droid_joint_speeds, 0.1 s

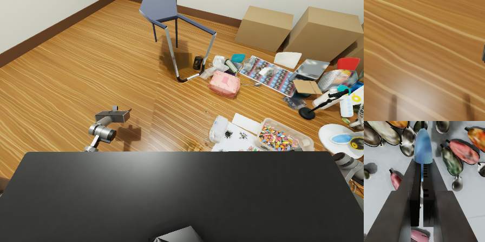R joints 82 -77 -40 -95 15 100 33, 226 -590 59, 0 0 -100, -98 -17 0, 2. L joints -79 -88 104 -101 17 43 -21, 601 392 116, 76 0 -65, 0 -100 -1, 92. Torso joints 11. Base. Camera 144 -1 833, 46 -1 -89, 0 -100 1

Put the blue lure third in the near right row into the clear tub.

[0.29, 0.50, -0.14, -0.25, 0.20, 0.80, -0.29, 1.00, 0.00, 0.00, 0.00, 0.00, 0.00, 0.00, 0.00, 0.00, 0.000, 0.000, 0.000, -0.01]
